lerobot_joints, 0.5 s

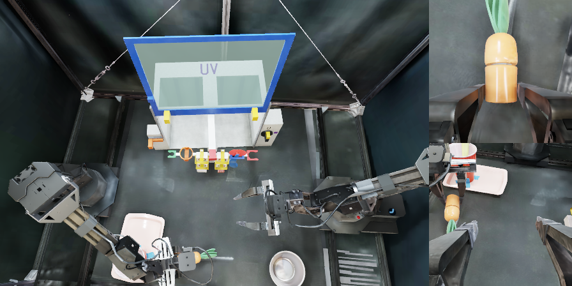R joints 15 -21 54 38 -17 -39, -72 -74 217, -9 93 -35, 99 13 10, 61. L joints -40 16 22 32 40 -77, -220 99 43, 10 -42 -90, -97 -23 0, 35. Camera -192 -4 1000, 39 2 -92, 6 -100 1
{"right_j1.pos": 15.0, "right_j2.pos": -21.0, "right_j3.pos": 54.2, "right_j4.pos": 37.9, "right_j5.pos": -16.5, "right_j6.pos": -39.2, "right_grip.pos": 98, "left_j1.pos": -40.1, "left_j2.pos": 16.5, "left_j3.pos": 22.4, "left_j4.pos": 31.9, "left_j5.pos": 39.6, "left_j6.pos": -77.0, "left_grip.pos": 56}

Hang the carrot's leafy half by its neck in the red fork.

{"right_j1.pos": 24.9, "right_j2.pos": -7.4, "right_j3.pos": 50.3, "right_j4.pos": 50.8, "right_j5.pos": -39.6, "right_j6.pos": -52.1, "right_grip.pos": 100, "left_j1.pos": -34.9, "left_j2.pos": 0.8, "left_j3.pos": 32.9, "left_j4.pos": 22.7, "left_j5.pos": 39.6, "left_j6.pos": -72.0, "left_grip.pos": 0}
